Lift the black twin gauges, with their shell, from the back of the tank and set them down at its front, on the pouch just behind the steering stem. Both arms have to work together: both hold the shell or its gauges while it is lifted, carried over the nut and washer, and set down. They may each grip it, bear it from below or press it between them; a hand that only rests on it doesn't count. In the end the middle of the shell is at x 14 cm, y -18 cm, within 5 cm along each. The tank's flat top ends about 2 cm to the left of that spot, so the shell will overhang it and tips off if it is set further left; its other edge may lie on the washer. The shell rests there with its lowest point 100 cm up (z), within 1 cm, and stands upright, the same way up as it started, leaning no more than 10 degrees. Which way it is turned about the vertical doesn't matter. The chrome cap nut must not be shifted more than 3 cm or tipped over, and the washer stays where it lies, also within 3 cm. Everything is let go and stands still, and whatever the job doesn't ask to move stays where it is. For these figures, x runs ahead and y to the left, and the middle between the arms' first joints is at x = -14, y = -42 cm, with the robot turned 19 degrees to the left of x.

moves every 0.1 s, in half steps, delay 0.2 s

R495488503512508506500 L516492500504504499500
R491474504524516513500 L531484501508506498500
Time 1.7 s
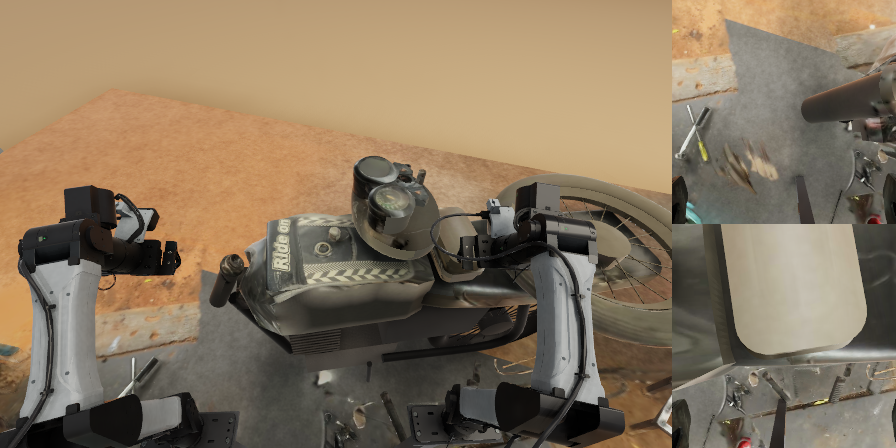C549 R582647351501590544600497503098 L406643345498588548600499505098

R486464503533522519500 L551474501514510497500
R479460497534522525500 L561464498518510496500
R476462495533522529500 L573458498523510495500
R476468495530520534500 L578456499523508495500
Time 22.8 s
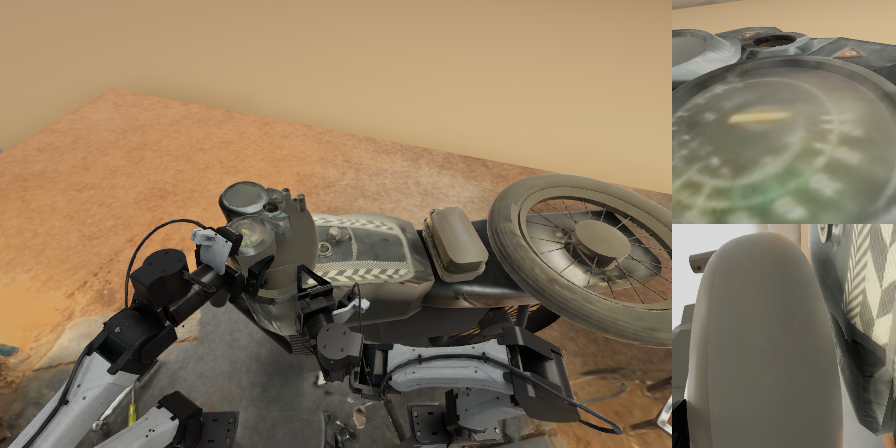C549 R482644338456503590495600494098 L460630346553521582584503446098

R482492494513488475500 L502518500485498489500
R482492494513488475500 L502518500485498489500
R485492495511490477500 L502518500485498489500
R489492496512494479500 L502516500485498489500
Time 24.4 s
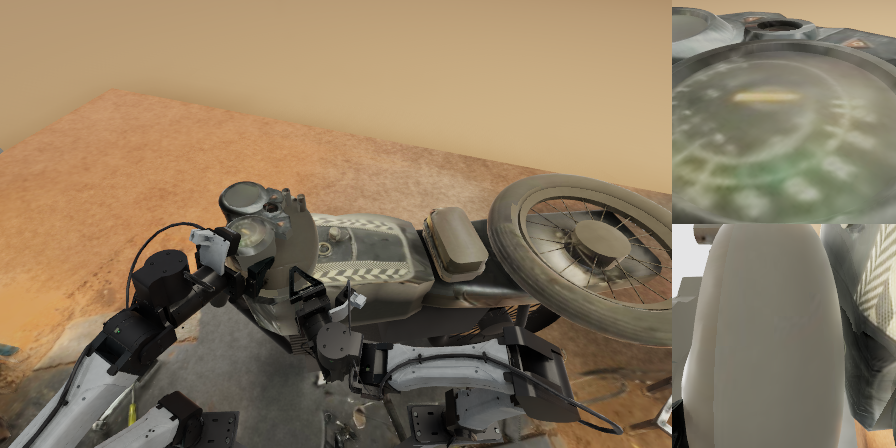C549 R480644336452503588508600500098 L459632343553525581584495447098

R536502453 L465482446
R538508460 L469476454506500499500
R534514470 L473472461508500498500
R529518475499504496500 L476472468508500498500
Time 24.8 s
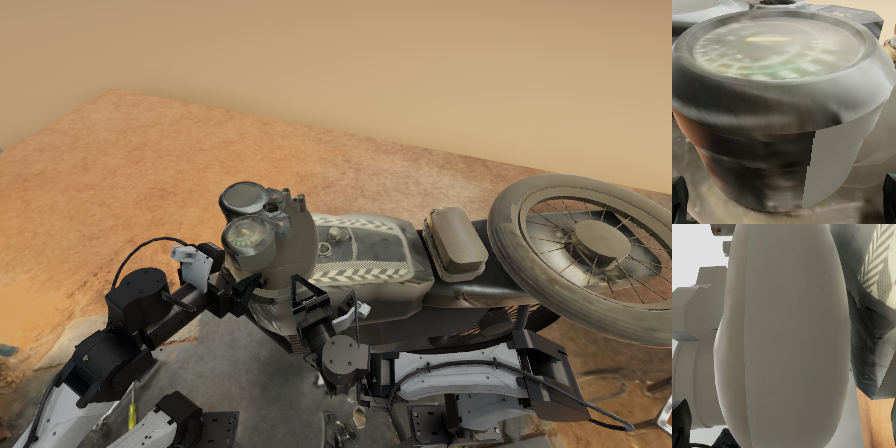C549 R482641329451501587504600501098 L454632333553527580584495446098

R525520482499504496500 L483466479510500498500
R523520484499504496500 L484462483512500497500
R521518483 L482462484512498497500
R521516483 L481458482512498497500
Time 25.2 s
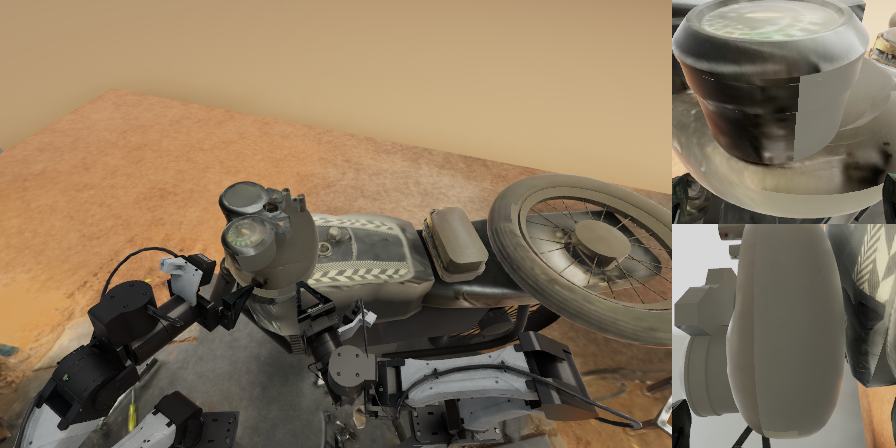C549 R484641326452502588505600501098 L452633330554528580584495445098

R523514482 L481456482512498497500
R523514484 L481454482512498497500
R521514483 L479454480513498495500
R519516485 L482454484513498495500
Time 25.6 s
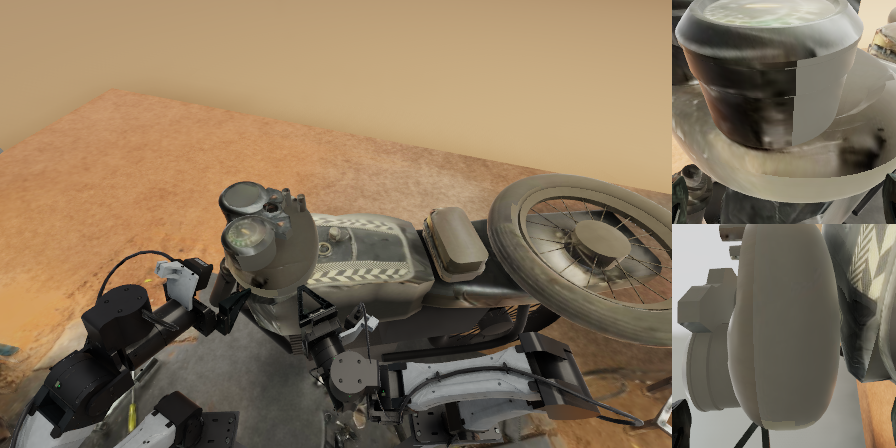C549 R485641324452501588504600501098 L451633327554529579584495445098

R518518490 L487456487514498497500
R517518494 L490460492512500497500
R515516494 L490460494512498497500
R515516494 L490460494512498497500
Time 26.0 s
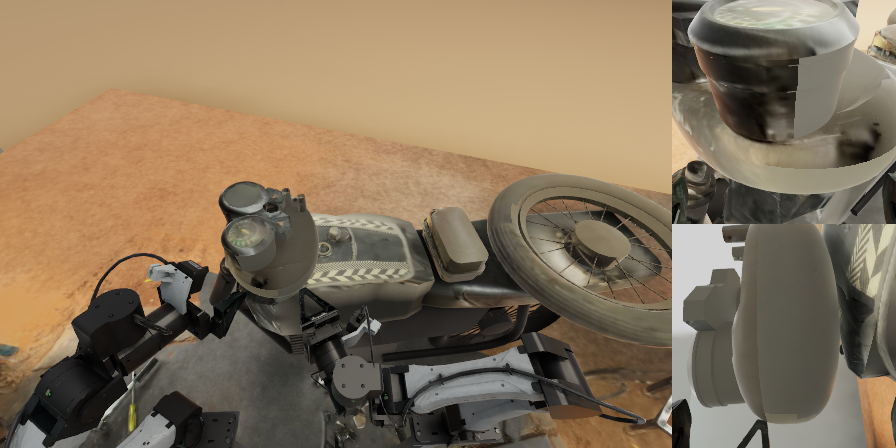C549 R485641323452501588504600501098 L450632326554528580584495446098

R515516493 L490460494512498497500
R511512495 L491470496510498498500
R506508499 L493484497506498499500
R502506500 L498492498
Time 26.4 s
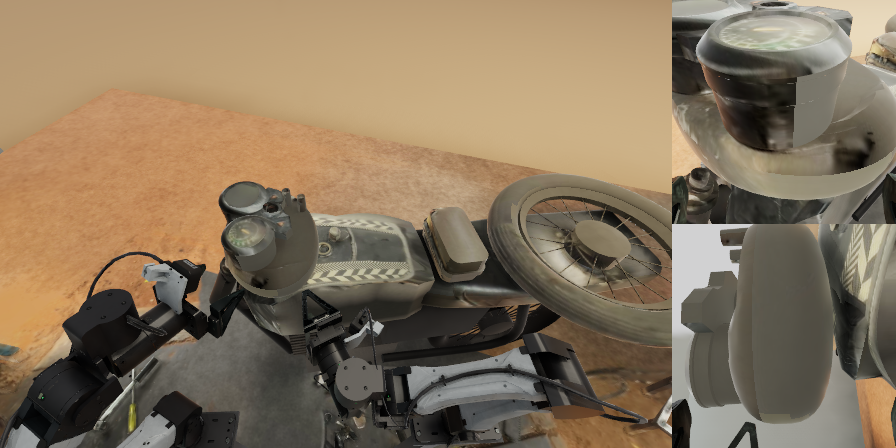C549 R487642323453502588505600501098 L449628325553524581584496446098

R500504500 L500494500
L500496500
hold
hold
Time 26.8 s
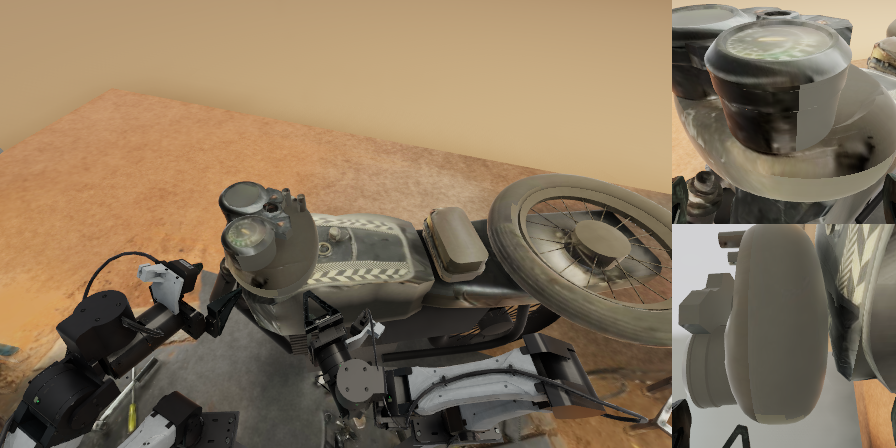C549 R487643323453502588506600501098 L449628325553524581584496446098

hold
hold
hold
hold
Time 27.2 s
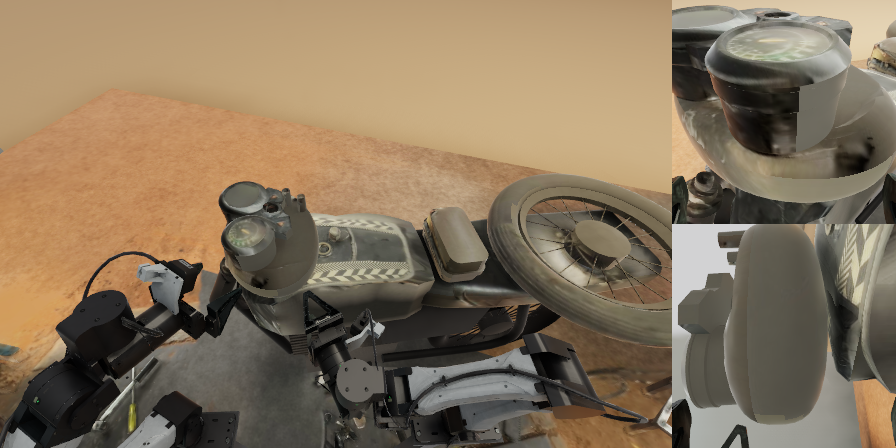C549 R487643323453502588506600500098 L449627325553524581584496446098

hold
hold
hold
hold
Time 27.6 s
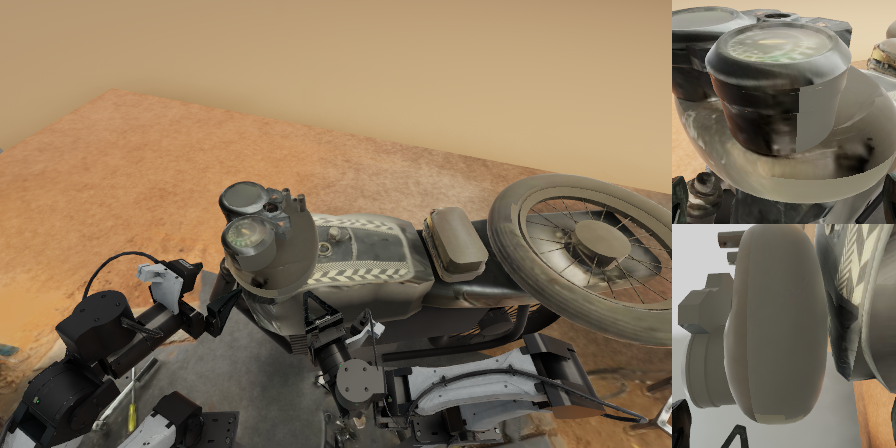C549 R487643323453502588506600501098 L449627325553523581584496446098

hold
hold
hold
hold
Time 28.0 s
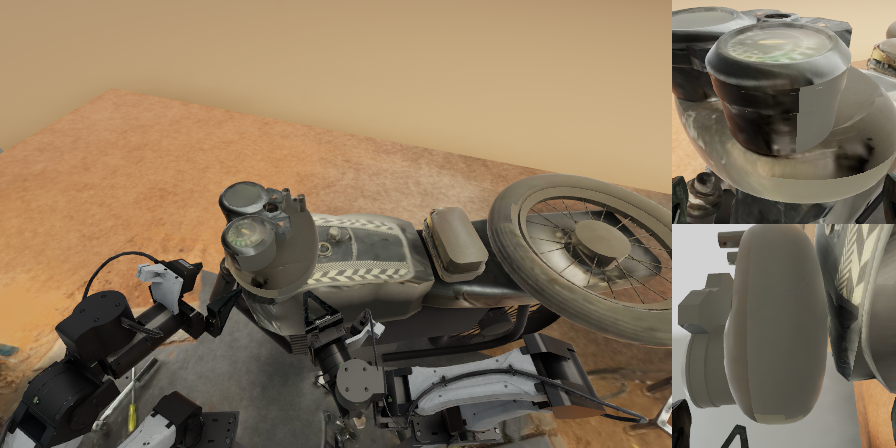C549 R487643323453502588506600500098 L449627325553523581584496446098

done
